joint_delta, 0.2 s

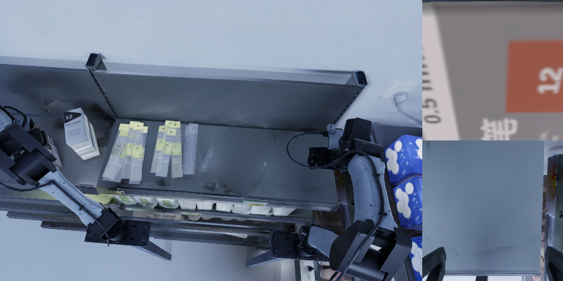R joints -14 71 56 -56 -5 -13, 258 -359 137, 33 0 -95, 0 -100 0, 91. L joints 54 125 101 -64 1 21, 253 655 54, 4 2 -100, 55 -84 1, 66. Camera -114 1 930, 47 2 -88, 7 -100 1

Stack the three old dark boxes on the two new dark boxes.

R500500500500500500501 L500488485512499495475
